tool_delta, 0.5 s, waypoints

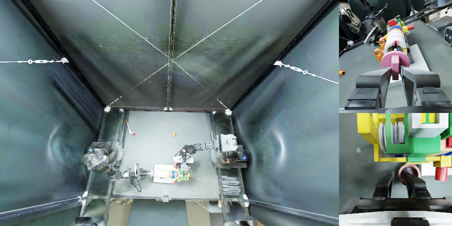R 142 1223 106, -4 86 -51, -100 0 7, 23. L -118 1165 52, 97 24 7, -3 39 -92, 12. Camera 1252, 3 90 43, 100 -3 0

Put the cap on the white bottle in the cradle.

R472518455500534500501 L500500500500500500488
